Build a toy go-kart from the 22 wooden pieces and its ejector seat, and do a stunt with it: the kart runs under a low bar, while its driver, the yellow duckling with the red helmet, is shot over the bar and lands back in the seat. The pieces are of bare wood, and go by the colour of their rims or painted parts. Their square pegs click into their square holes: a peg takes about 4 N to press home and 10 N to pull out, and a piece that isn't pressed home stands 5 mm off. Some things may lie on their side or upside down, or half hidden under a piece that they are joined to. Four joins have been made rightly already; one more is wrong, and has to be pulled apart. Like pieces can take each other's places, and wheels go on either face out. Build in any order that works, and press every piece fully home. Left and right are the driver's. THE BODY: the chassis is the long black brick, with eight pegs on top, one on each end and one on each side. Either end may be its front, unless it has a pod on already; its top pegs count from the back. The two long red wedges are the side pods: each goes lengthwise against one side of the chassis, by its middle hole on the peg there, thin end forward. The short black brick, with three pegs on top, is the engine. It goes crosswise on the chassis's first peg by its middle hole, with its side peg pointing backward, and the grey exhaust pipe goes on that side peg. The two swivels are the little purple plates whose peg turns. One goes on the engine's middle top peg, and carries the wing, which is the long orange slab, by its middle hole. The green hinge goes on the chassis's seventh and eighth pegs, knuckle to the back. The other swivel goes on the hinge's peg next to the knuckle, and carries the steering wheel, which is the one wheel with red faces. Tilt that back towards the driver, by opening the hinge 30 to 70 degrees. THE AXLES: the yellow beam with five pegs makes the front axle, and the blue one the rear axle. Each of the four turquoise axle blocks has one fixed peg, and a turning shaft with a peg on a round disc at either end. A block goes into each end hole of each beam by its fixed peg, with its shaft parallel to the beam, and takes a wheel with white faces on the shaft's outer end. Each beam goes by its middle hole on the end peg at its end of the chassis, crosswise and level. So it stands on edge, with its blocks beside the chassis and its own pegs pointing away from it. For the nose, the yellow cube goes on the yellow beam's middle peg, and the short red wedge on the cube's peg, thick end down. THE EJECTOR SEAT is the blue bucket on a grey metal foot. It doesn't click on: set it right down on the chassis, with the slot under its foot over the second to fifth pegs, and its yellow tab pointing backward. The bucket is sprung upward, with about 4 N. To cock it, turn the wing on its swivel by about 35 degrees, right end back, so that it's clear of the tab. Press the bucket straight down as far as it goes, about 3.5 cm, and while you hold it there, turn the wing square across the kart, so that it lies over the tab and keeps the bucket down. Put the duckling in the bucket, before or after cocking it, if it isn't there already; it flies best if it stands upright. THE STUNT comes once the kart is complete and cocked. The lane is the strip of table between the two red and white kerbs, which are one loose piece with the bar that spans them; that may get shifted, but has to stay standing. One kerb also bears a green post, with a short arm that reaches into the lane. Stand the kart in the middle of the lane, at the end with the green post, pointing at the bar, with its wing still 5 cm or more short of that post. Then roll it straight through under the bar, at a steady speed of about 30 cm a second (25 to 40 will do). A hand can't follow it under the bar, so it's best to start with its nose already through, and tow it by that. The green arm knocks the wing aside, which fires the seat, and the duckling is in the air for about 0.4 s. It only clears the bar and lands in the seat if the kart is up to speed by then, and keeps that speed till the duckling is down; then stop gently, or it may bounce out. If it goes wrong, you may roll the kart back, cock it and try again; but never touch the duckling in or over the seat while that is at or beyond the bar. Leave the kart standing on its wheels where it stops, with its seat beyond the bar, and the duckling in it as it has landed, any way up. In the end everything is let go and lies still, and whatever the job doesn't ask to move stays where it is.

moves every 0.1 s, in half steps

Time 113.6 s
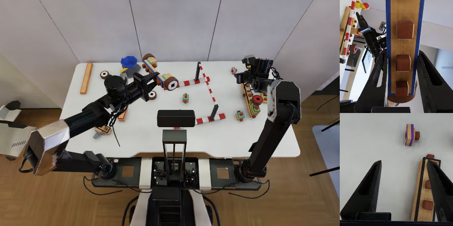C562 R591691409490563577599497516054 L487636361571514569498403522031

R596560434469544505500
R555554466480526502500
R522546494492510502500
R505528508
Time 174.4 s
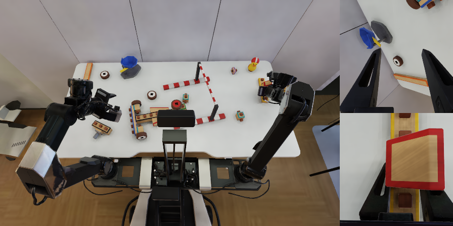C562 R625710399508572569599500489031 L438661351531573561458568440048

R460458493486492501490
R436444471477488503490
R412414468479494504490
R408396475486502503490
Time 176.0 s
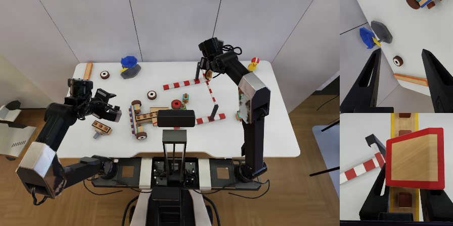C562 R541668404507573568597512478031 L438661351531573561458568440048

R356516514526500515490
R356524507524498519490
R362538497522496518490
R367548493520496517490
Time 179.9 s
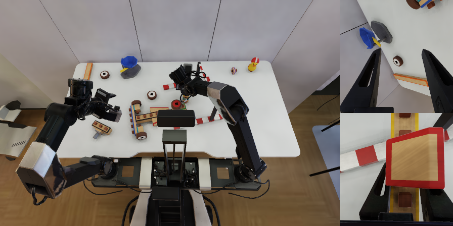C562 R519698402507570571600499491031 L438661351531573561458568440048

R500510500
R501510498
R501508498
R500506500
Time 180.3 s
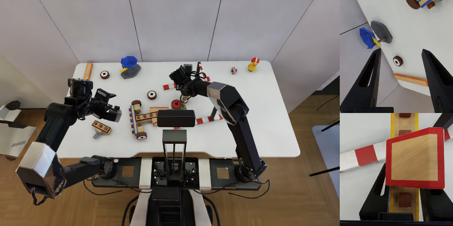C562 R519699402507570571600499491031 L438661351531573561458568440048

R498504499
R500506500
R501506498
R498504499
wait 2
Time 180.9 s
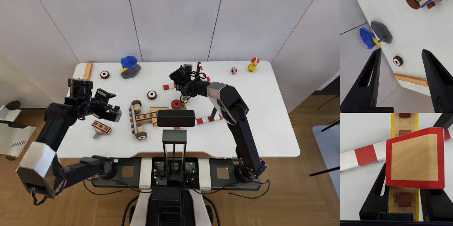C562 R519699402507570571600499491031 L438661351531573561458568440048

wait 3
R499502497
R497502493
R499506495
R498508496
R497508498
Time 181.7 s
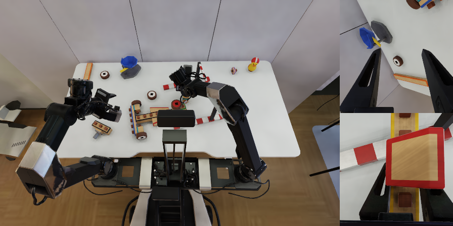C562 R519700401507570571600499491031 L438661351531573561458568440048

R499510497
R498506499
hold
hold
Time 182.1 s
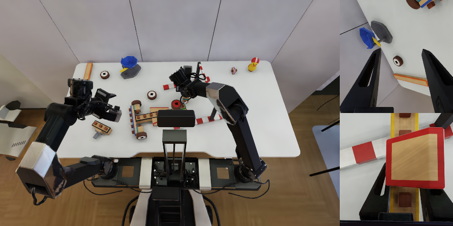C562 R519701401507571571600499491031 L438661351531573561458568440048

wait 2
R500508496498500499490
R501516494497500498490
R501518494495498497490
R502522492493498496490
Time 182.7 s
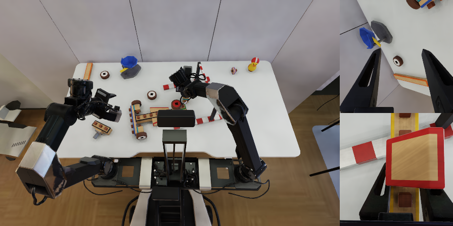C562 R519702401507570571600499491031 L438661351531573561458568440048

R503528490491498495490
R504530489491498495490
R507534488492500493490
R508536486491502492490
R509540485489502491490
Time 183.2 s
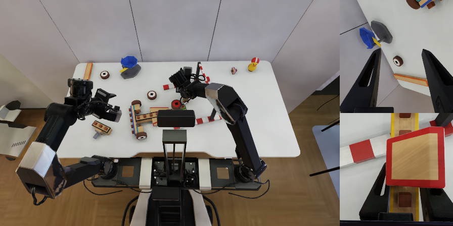C562 R519703401508571570599498490031 L438661351531573561458568440048

R508536486488500493490
R507538488490496494490
R504540489490492494490
R504536489490494494490
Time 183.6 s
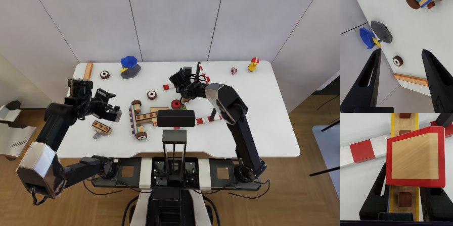C562 R519703401507570571600498491031 L438661351531573561458568440048

R507534488490500494490
R505534487490502494490
R505534487490500494490
R505534487491498492490
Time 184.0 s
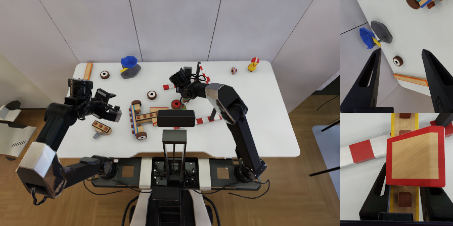C562 R519703401508570571600499490031 L438661351531573561458568440048

R504534489491498492490
R504534489490498494490
R505534487490498494490
R505534487490498494490
R504534489490498494490
R509536489491502492490
R513540489491504492490
R512540491491500492490
R511542493491494492490
R511540490491496492490
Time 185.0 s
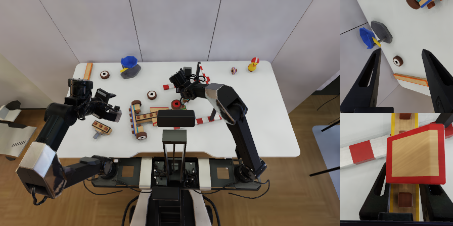C562 R519703402508570571600498491031 L438661351531573561458568440048

R510540487490502494490
R511538486488502493490
R512538488489500491490
R512536488489500491490
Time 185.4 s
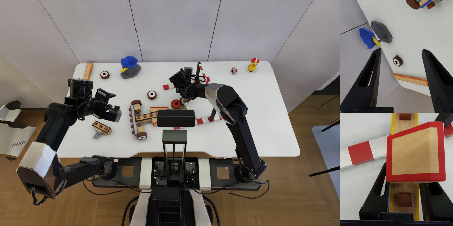C562 R519704402508569571599499490031 L438661351531573561458568440048

R510536487489500491490
R510536487489498491490
R510536487489498491490
R510536487489498491490
R511536486489500491490
R514538488491502492490
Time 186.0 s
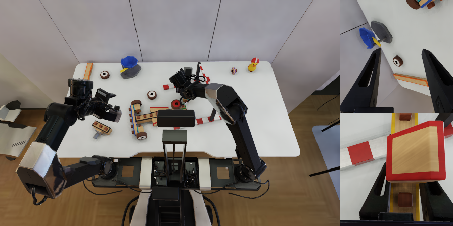C562 R519704402508570571599499490031 L438661351531573561458568440048

R516540489491504492490
R513542489491500492490
R511542490489494491490
R511540490489496491490
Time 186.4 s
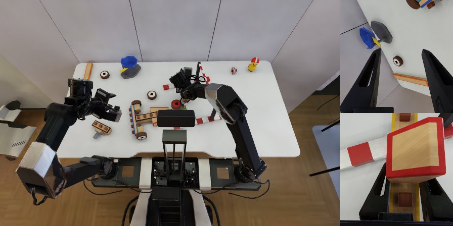C562 R519704402508569572599499490031 L438661351531573561458568440048

R513540487488500493490
R513538487489502491490
R513538487489500491490
R513536487489500491490
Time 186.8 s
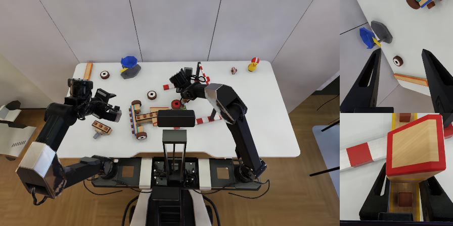C562 R519705402508569572599499489031 L438661351531573561458568440048

R513536487489500491490
R513536487489500491490
R513536487489500491490
R513536487489500491490
R513536487489500491490
R515540486489502491490
R515542486489504491490
R513544487490498489490
R510544487490492489490
R513542487487496490490
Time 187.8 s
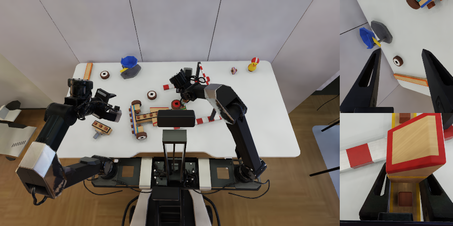C562 R519705403508568573599499490031 L438661351531573561458568440048

R514540485486502492490
R515540483486502492490
R515540483487500490490
R514540485487500490490
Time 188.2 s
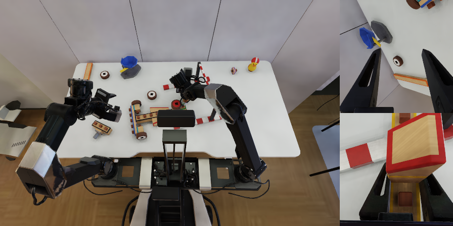C562 R519705403509568573599499489031 L438661351531573561458568440048

R514540485487500490490
R514538485489500491490
R514538485488500493490
R514538485488500493490
R512538484489500491490
R506522485490498494490
R503504488492498498490
R497492489494498499490
R492480493497496501490
R492482498
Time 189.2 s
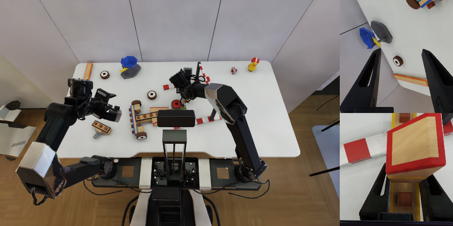C562 R520705401509571570599497490031 L438661351531573561458568440048

R490484501
R492486502
R492486502
R492486502
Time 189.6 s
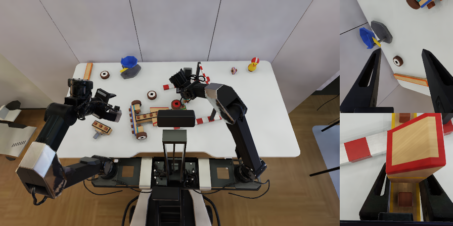C562 R520705401509571570599497490031 L438661351531573561458568440048

R492486502
R493488503
R496488502
R500490504
